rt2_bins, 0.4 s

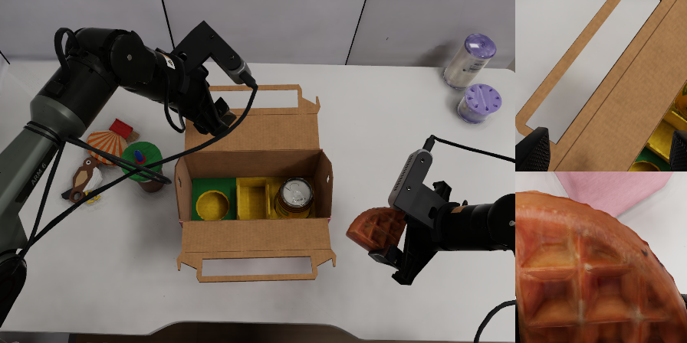R 207 -203 184, 21 43 -88, 87 -49 -3, 76. L 384 66 275, 28 -45 -85, -80 -59 5, 67. Camera 10 5 863, 40 -1 -91, 0 -100 1

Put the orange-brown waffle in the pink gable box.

0 131 144 156 145 107 151 90 141 145 142 122 123 162 88
